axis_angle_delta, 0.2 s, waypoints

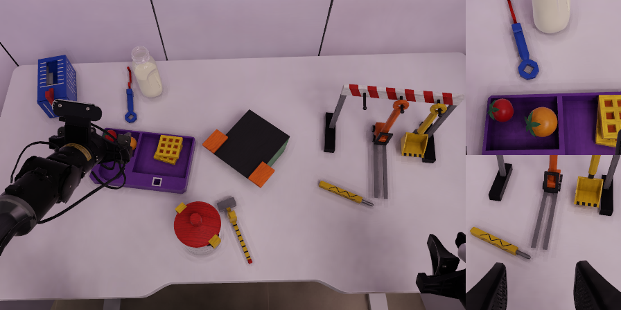R 139 -300 239, 84 3 -54, 2 -100 -1, 35. L 377 270 168, 71 -6 -70, -16 -99 -7, 80. Camera -6 7 850, 44 2 -90, -1 -100 -3

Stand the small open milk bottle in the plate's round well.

right position: -2.0 1.0 1.0; rotation: 0.16 -0.53 0.83 1.9; gripper: 3.6
left position: 3.0 -0.5 0.0; rotation: 0.06 -0.94 -0.33 2.2; gripper: 8.1
